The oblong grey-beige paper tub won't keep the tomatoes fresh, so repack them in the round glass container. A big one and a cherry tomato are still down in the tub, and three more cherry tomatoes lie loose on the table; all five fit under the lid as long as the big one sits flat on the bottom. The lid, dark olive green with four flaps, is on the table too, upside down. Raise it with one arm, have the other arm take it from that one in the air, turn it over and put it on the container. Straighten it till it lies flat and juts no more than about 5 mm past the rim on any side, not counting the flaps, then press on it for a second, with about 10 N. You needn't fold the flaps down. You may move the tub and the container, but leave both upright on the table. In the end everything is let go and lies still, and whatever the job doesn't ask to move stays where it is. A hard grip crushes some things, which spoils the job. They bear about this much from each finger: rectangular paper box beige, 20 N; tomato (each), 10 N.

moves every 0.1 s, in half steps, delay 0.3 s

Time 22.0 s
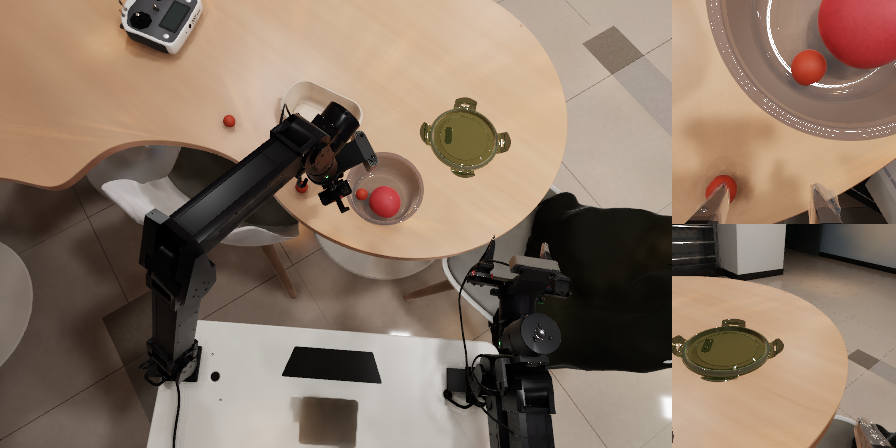C573 R585690300520512597598497480089 L500705334519597515547505412040

L438504509501444496500
L464500509503466497500
L485498509503484500500
L494498508504494501500
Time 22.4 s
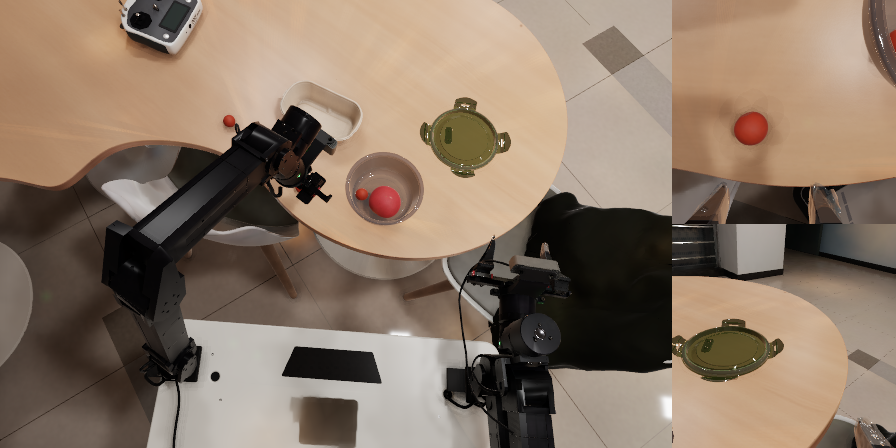C573 R585690300520512597598497480089 L486706336516597521580500440040

L495498506
L495498506
L493498505
L495500503
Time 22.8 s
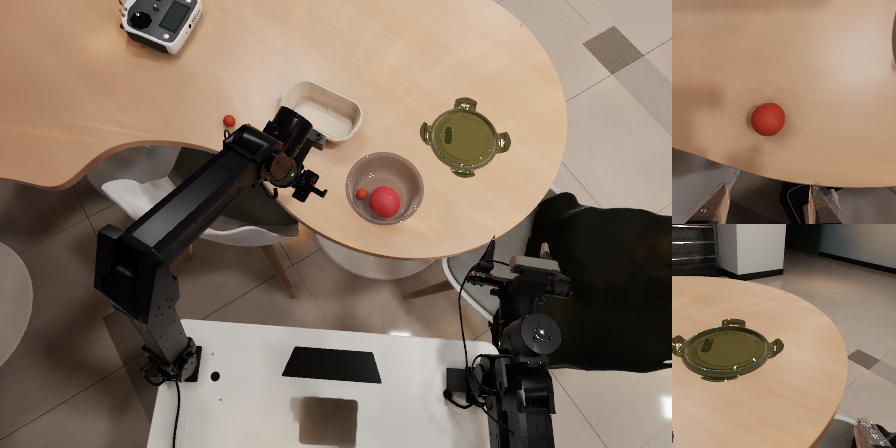C573 R585690300520512597598497480089 L483706336515596522585499448040

hold
hold
hold
hold
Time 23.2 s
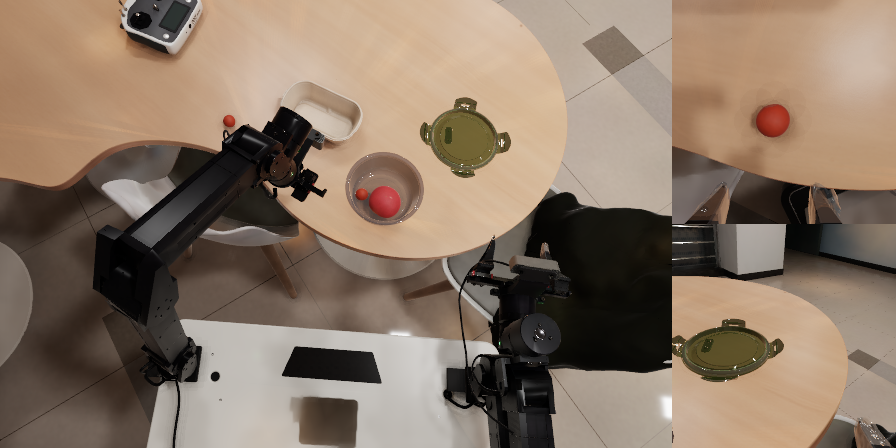C573 R585690300520512597598497480089 L483706336514596523586500449040

L504526508
L510550516
L513566518
L512566517
L509560518
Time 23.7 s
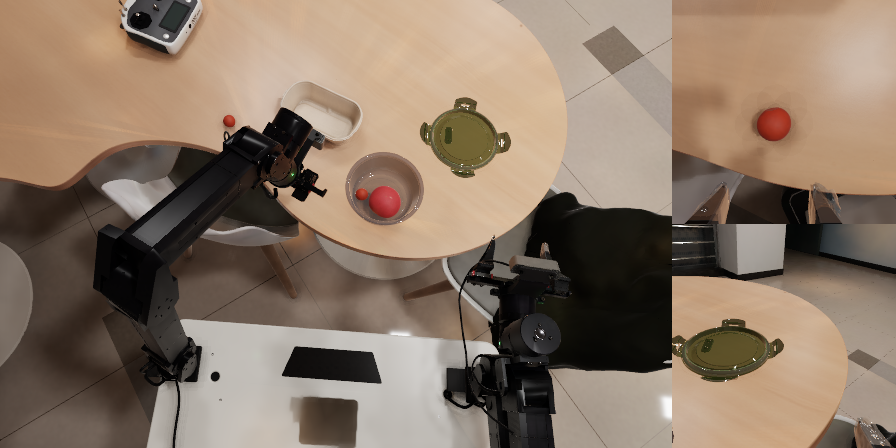C573 R585690300520512597598497480089 L483708337514596524586500449040

L509556518
L507550513
L507544511
L504528508500500500495
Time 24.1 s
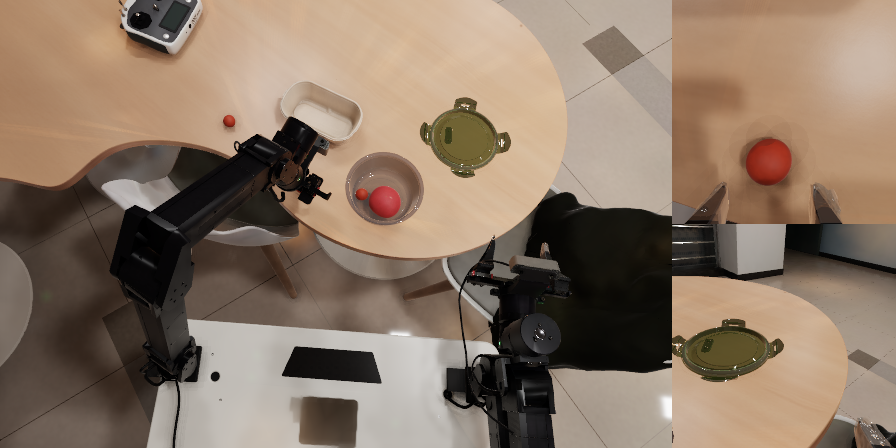C573 R585690300520512597598497480089 L485720340514596524586500449040

L502514504500500500495
L500506500500500500495
L498506499499502502495
L498504499499502502495
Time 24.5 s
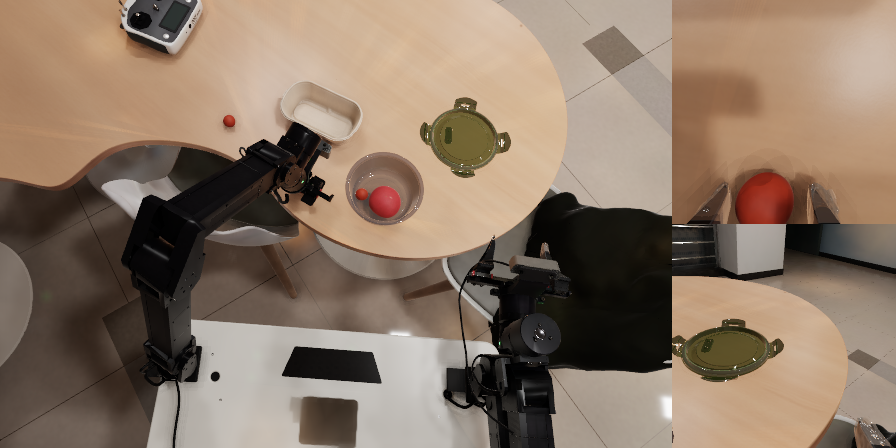C573 R585690300520512597598497480089 L486726342514596524586500449037

L500504500499500502495
L500504500499500502495
L498504499497500500495
L498502499498500499495
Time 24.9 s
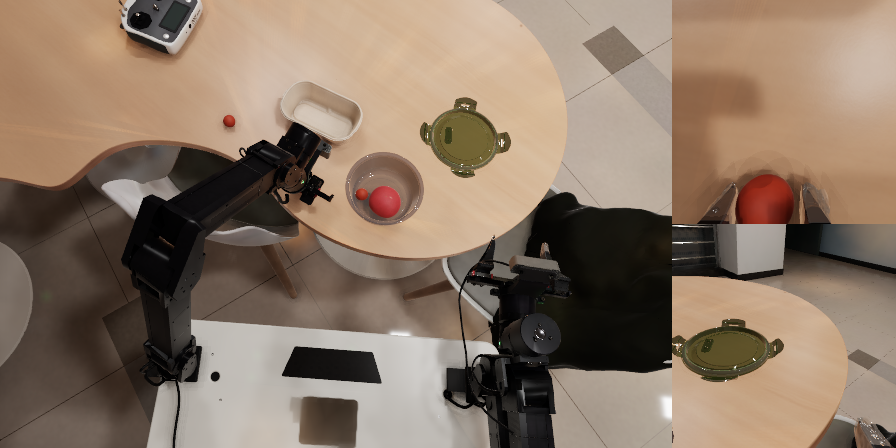C573 R585690300520512597598497480089 L486726342514596524586500449030

L501500498498500499495
L501500498500500500495
L501500498500500500495
L500500500500500500495
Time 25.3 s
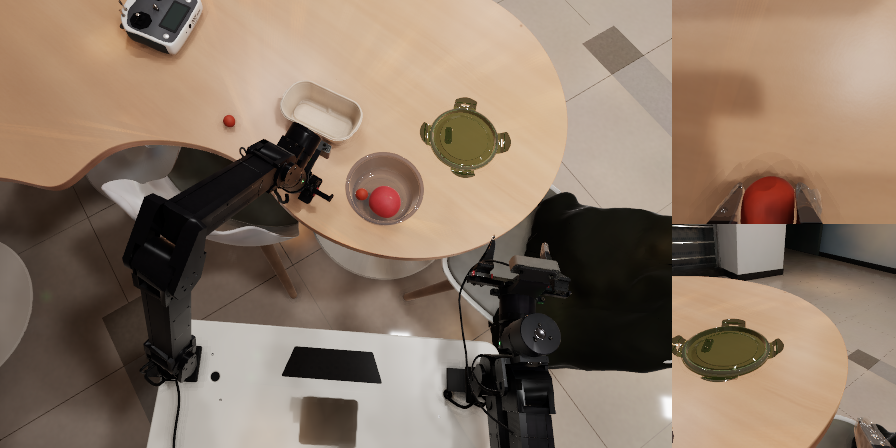C573 R585690300520512597598497480089 L486727342514596524586500449024

L500500500500500500495
hold
hold
hold
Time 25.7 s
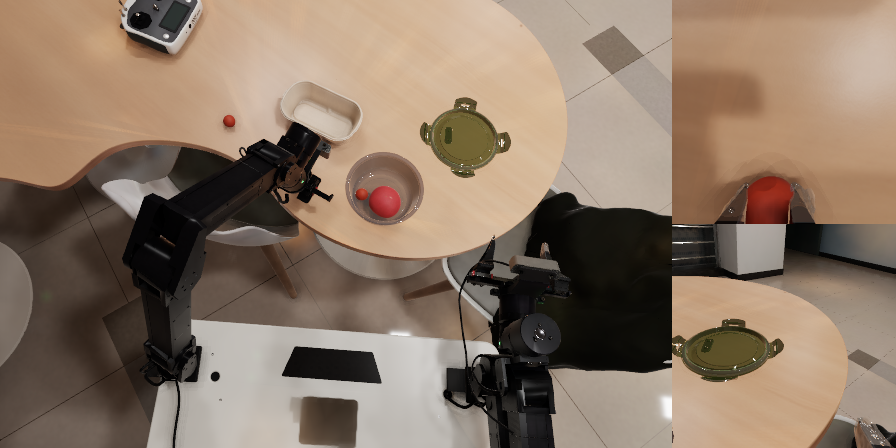C573 R585690300520512597598497480089 L486727342514596524586500449019

L500500500500500500508
hold
hold
hold
L497454495
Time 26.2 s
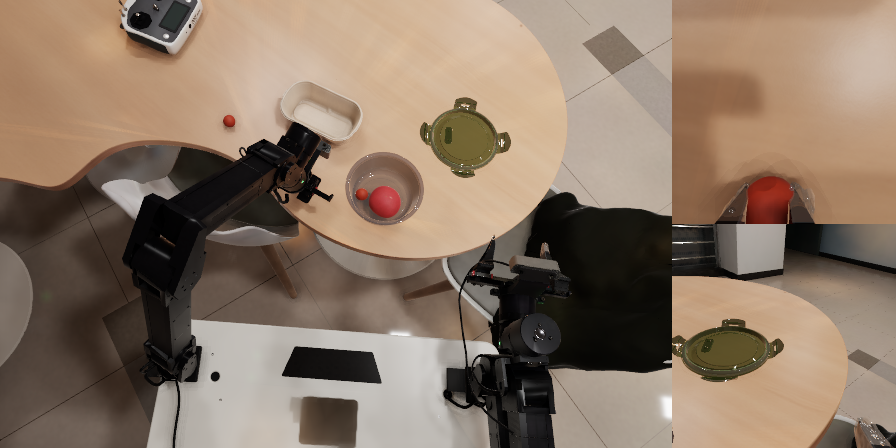C573 R585690300520512597598497480089 L486727342514596524586500449019

L493406487
L520380488501504496500
L548388488499508492500
L588438484496514489500
L609472486494516485500
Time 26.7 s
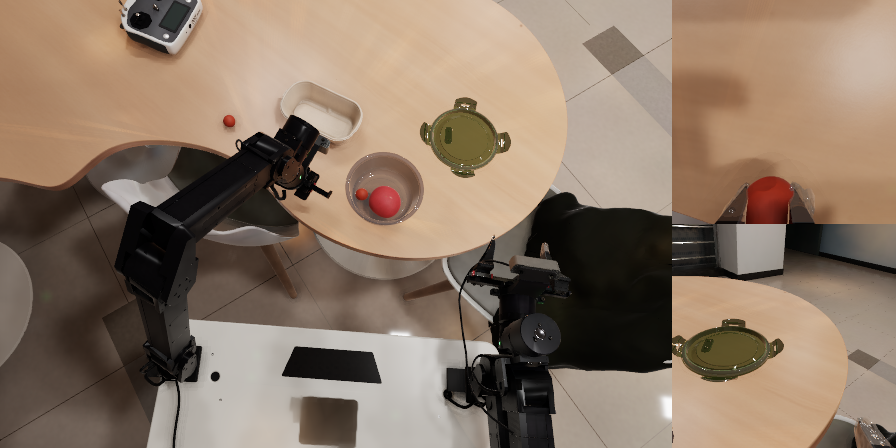C573 R585690300520512597598497480089 L486716341514596524586500449019

L624494490494516485500
L626492494495516483500
L626488497497516482500
L623488497497516482500
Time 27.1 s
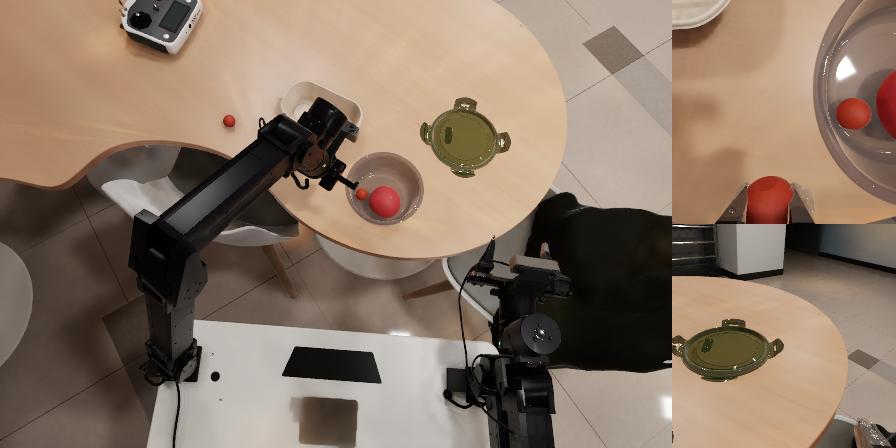C573 R585690300520512597598497480089 L503705340523595522581493441019

L601490496497512485500
L581492496497510487500
L542494496498506493500
L515498497
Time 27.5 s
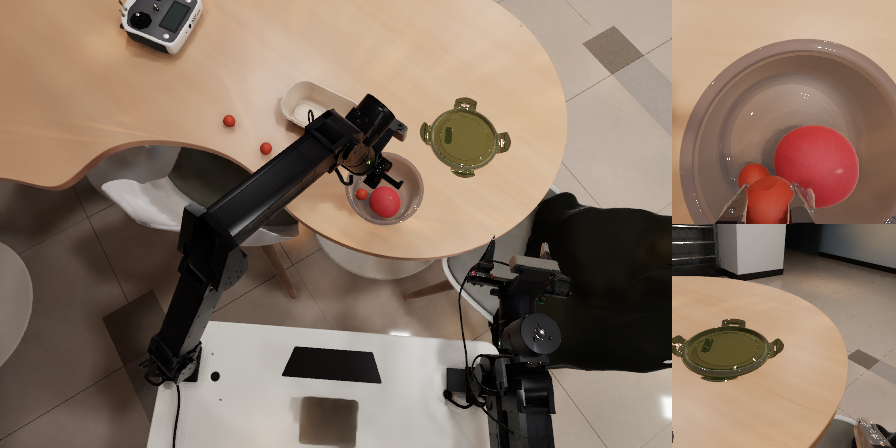C573 R585690300520512597598497480089 L526703340536592517573484433019

L503496500
L504496501
L503496500
hold
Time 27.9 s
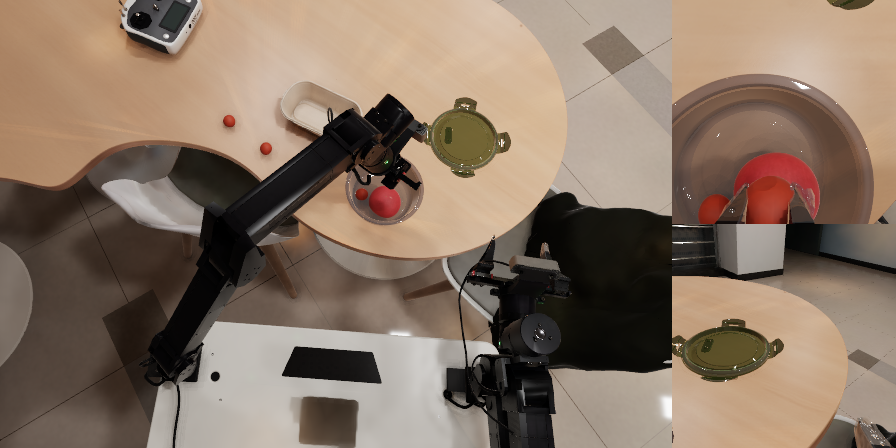C573 R585690300520512597598497480089 L534703339539591515570481431019

hold
L510524503497500503500
L519552505495500506500
L522570505494500508500
L522568502494500508500
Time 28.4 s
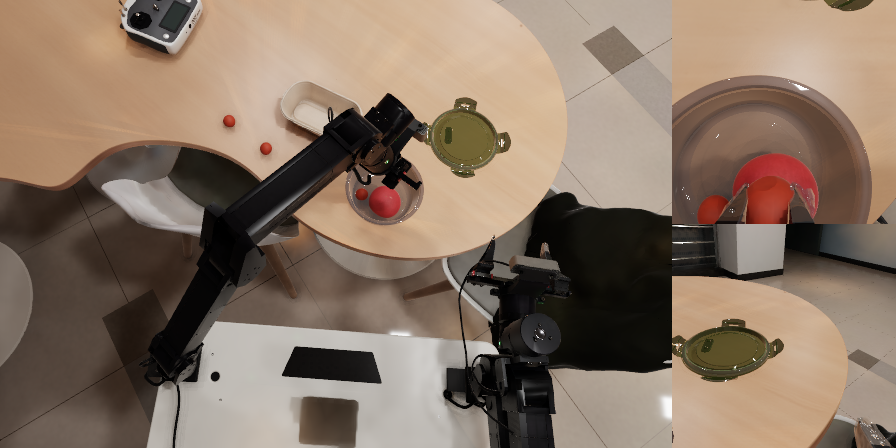C573 R585690300520512597598497480089 L534703340540591515570481431019

L521554506
L519550505
L518542507
L518536507
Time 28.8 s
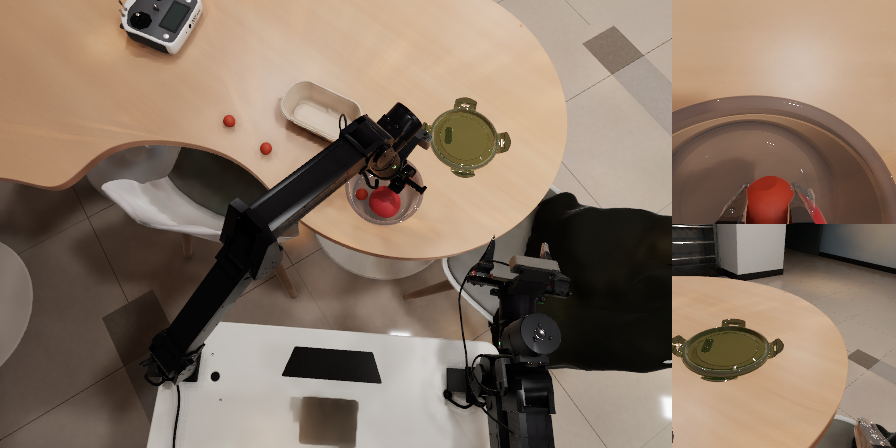C573 R585690300520512597598497480089 L538715341536593511571481432019

L512520504
L506506505
L503496505503500500514
L502498504503500500514
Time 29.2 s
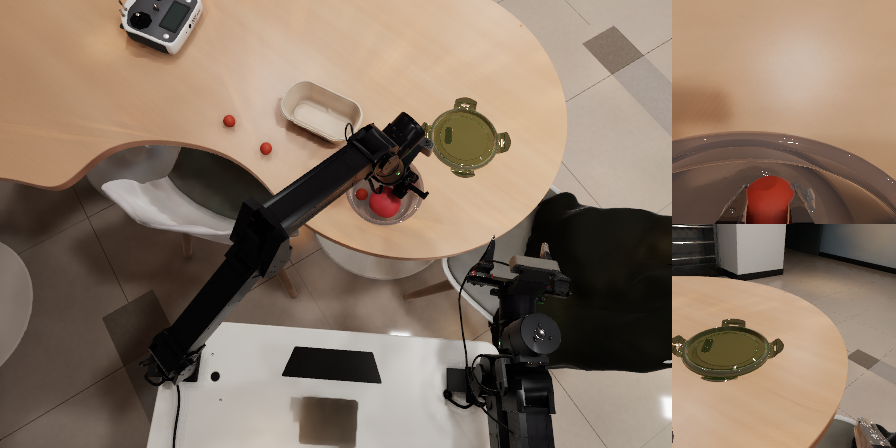C573 R585690300520512597598497480089 L541723341535593510571480432019

L499502502502498501508
hold
hold
hold
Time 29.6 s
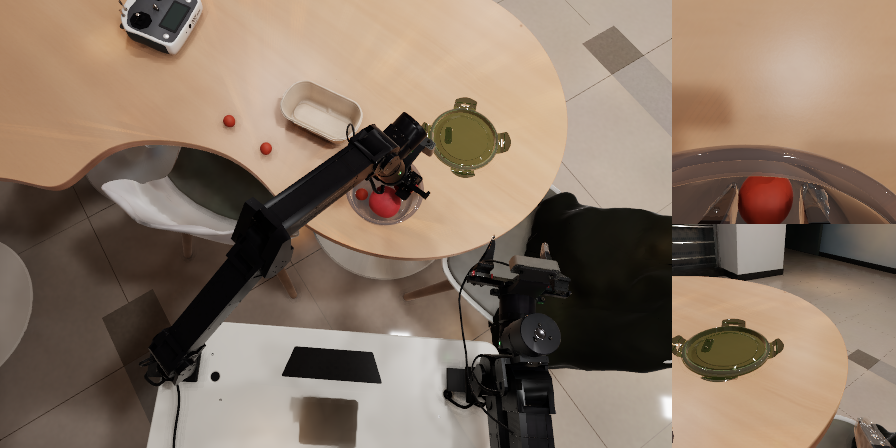C573 R585690300520512597598497480089 L542723342536593511571480432031

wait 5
L481446495504500495500
L462394490506500492500
L429376505508494493500
L401400518507488498500
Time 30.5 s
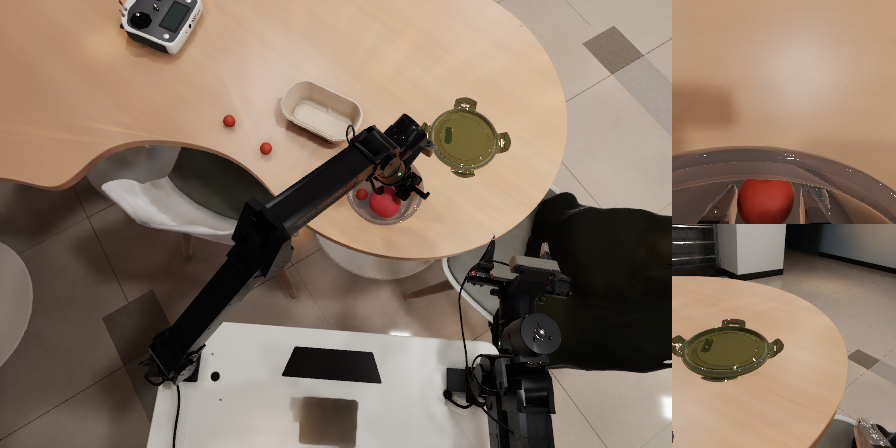C573 R585690300520512597598497480089 L541723341535593511571481432032

L368464530501480508509
L356498538499476514509
L357510544500474516505
L358508545501474514500
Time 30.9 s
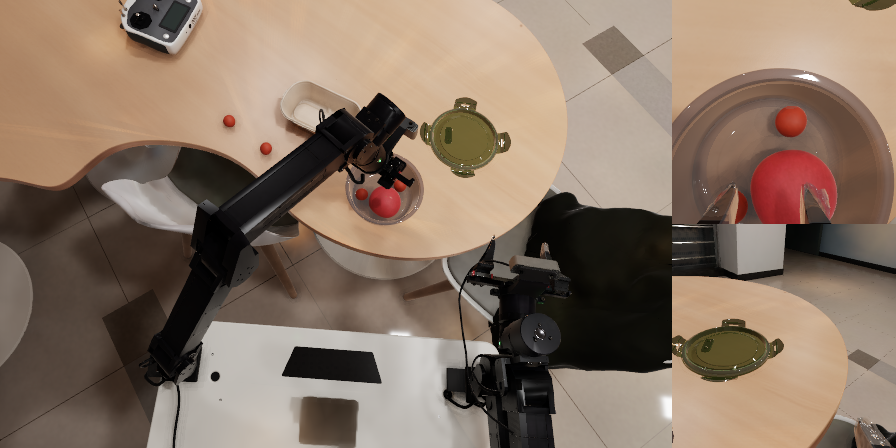C573 R585690300520512597598497480089 L527703342537591517574482436033

L358506545501474514500
L358506545501474514500
L357506544501474514500
L356506541501474514500
